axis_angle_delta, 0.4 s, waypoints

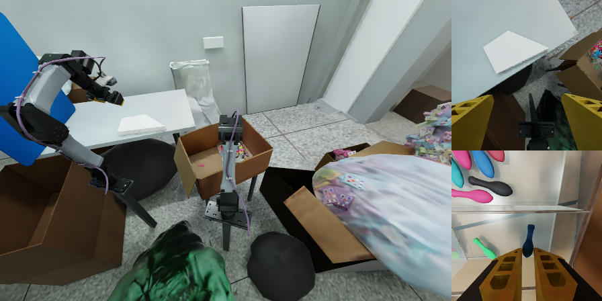R 333 -250 -130, -1 -10 -100, -85 -52 6, 12. L 280 364 300, 45 2 -89, 2 -100 -1, 93. Camera -260 -366 715, 66 17 -74, 26 -97 1

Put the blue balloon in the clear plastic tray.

right position: 0.6 0.3 -1.0; rotation: 0.81 -0.54 0.23 2.9; gripper: 0.7
left position: 0.0 0.0 0.0
